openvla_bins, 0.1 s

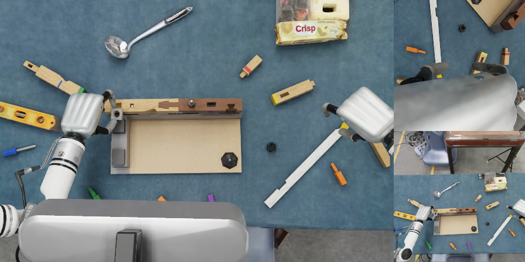R 311 -18 933, -28 16 95, -67 -74 -7, 41, tips 3 96 122, -9 131 148, -17 78 93, -35 75 87, -51 83 81. L -204 -42 1016, 56 -1 83, 2 -100 -2, 27, tips -2 90 120, 19 115 149, 18 80 75, 34 84 73, 51 87 68. Camera 1136, 0 -15 -99

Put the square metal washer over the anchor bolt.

128 128 128 128 128 128 112 128 128 128 128 128 128 128 128 128 128 128 128 128 128 128 143 124 118 132 134 140 0 128 128 128 128 128 128 128 128 128 128 128 128 128 128 128
